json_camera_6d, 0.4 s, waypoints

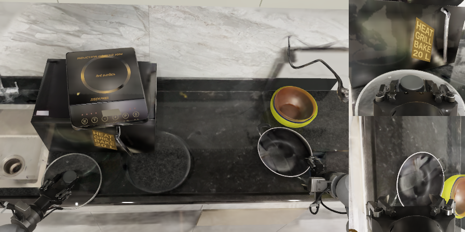R 465 204 1179, -9 0 100, 1 -100 0, 86. L -386 223 1210, 41 -53 74, 90 38 -23, 52. Camera 1250, 5 -53 -85
{"right": {"position": [0.465, 0.204, 1.179], "rotation": [-0.996, -0.012, -0.093, 0.012, -1.000, 0.002], "gripper": 0.086}, "left": {"position": [-0.386, 0.223, 1.210], "rotation": [0.163, -0.756, -0.633, 0.895, 0.384, -0.227], "gripper": 0.052}}

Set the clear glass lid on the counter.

{"right": {"position": [0.465, 0.204, 1.180], "rotation": [-0.996, -0.012, -0.093, 0.012, -1.000, 0.003], "gripper": 0.088}, "left": {"position": [-0.386, 0.232, 1.232], "rotation": [0.165, -0.756, -0.633, 0.895, 0.385, -0.226], "gripper": 0.034}}
